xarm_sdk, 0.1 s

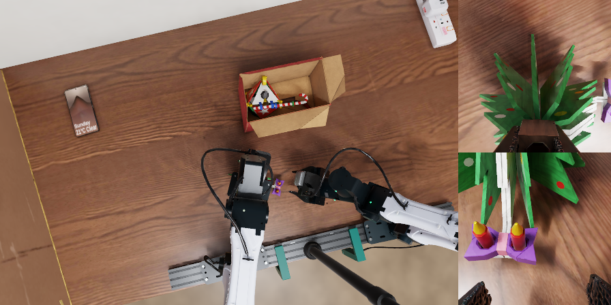R 198 22 70, 34 70 -63, 91 -42 2, 57. L 235 152 149, 28 -18 -94, -47 -88 3, 18. Camera 209 220 1043, 12 -3 -99, -23 -97 0
right.set_servo_cartesian([197.9, 21.9, 70.1, 177.8, -51.2, 67.0])
right.set_gripper_position(522)
left.set_servo_cartesian([234.7, 152.1, 148.8, 178.2, -19.8, -27.6])
left.set_gripper_position(163)

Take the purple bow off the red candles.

right.set_servo_cartesian([191.4, 26.6, 66.7, 179.0, -52.0, 63.6])
right.set_gripper_position(528)
left.set_servo_cartesian([239.8, 156.4, 145.0, 179.9, -20.3, -26.6])
left.set_gripper_position(0)
